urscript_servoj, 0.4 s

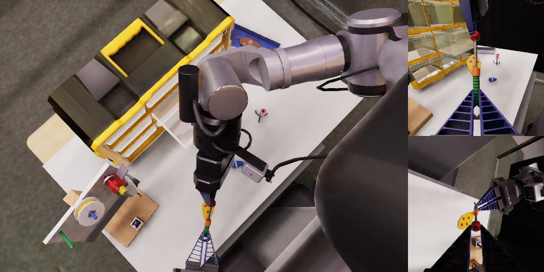R joints -42 -26 52 -93 -79 79 124, 178 58 216, -50 45 -73, -22 75 62, 17. L joints 14 34 -47 -58 -1 -65 87, 132 122 137, 61 -79 -11, -79 -61 -5, 10. Camera 178 82 1016, 14 -14 -98, -71 -71 0
servoj([-0.7256, -0.4513, 0.9091, -1.6255, -1.3852, 1.3820, 2.1584]) # right
rq_move(212) # right
servoj([0.2407, 0.5955, -0.8142, -1.0057, -0.0171, -1.1342, 1.5224]) # left
rq_move(230) # left

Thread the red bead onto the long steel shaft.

servoj([-0.7090, -0.4366, 0.9219, -1.6088, -1.3694, 1.3565, 2.1398]) # right
rq_move(255) # right
rq_move(255) # left
